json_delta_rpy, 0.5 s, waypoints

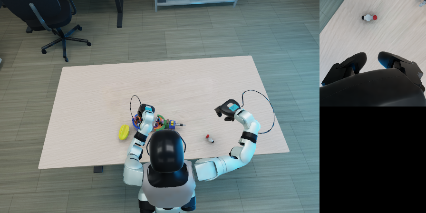R 280 -308 222, -1 1 -100, 70 72 0, 20, tips -11 68 125, -10 95 123, -47 42 56. L 336 108 115, -22 26 -94, 92 -25 -29, 81, tips 17 33 126, 18 126 132, 46 40 54. Camera -112 27 1105, 47 -1 -88, -5 -100 -2

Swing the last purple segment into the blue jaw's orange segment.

{"right": {"position": {"x": 0.0, "y": 0.0, "z": -0.1}, "rotation": {"roll": 0.0, "pitch": -0.1, "yaw": 0.0}, "grip": 0.28, "thumb": {"thumb_x": 0.1, "thumb_y": 0.8, "thumb_z": -0.2}, "index": {"index_x": 0.0, "index_y": -0.1, "index_z": 0.0}, "middle": {"middle_x": 0.0, "middle_y": 0.0, "middle_z": -0.2}}, "left": {"position": {"x": -12.8, "y": -5.7, "z": -34.8}, "rotation": {"roll": 6.0, "pitch": 3.4, "yaw": 0.9}, "grip": 0.96, "thumb": {"thumb_x": 0.4, "thumb_y": -1.9, "thumb_z": -0.4}, "index": {"index_x": 0.4, "index_y": 2.0, "index_z": -0.3}}}
